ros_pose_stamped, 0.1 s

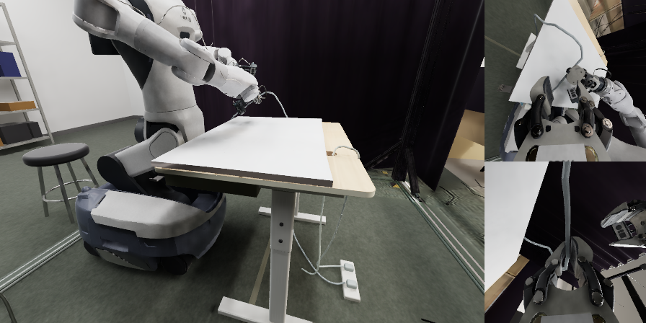R 312 375 122, -5 97 -26, -58 18 79, 6. L 257 430 181, 75 -26 -61, 34 -64 69, 46. Camera 614 -804 222, -30 88 -36, 95 31 -2
right_pose: {position: {x: 0.3120, y: 0.3746, z: 0.1218}, orientation: {x: -0.258, y: 0.750, z: 0.586, w: 0.168}}
right_gripper: {position: 0.0064}
left_pose: {position: {x: 0.2575, y: 0.4300, z: 0.1813}, orientation: {x: 0.841, y: 0.314, z: 0.337, w: 0.284}}
left_gripper: {position: 0.0455}

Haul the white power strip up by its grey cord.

right_pose: {position: {x: 0.3139, y: 0.3741, z: 0.1224}, orientation: {x: -0.257, y: 0.749, z: 0.586, w: 0.170}}
right_gripper: {position: 0.0000}
left_pose: {position: {x: 0.2439, y: 0.4234, z: 0.1614}, orientation: {x: 0.864, y: 0.237, z: 0.348, w: 0.276}}
left_gripper: {position: 0.0460}
